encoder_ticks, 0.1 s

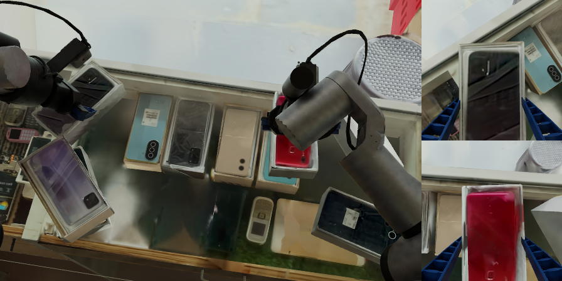R joints -77 -45 53 -72 -63 83 -48, 545 -171 53, 31 0 -95, 0 -100 0, 87. L joints -79 49 -56 -33 96 69 129, 589 292 47, 33 -25 -91, -60 -80 0, 89. Camera 143 -24 958, 37 2 -93, 7 -100 0
1171,1537,2650,1226,1331,2988,1505,87,1150,2607,1410,1669,3142,2839,3519,89

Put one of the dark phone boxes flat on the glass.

1173,1539,2651,1229,1329,2989,1504,99,1144,2594,1410,1697,3141,2843,3529,72
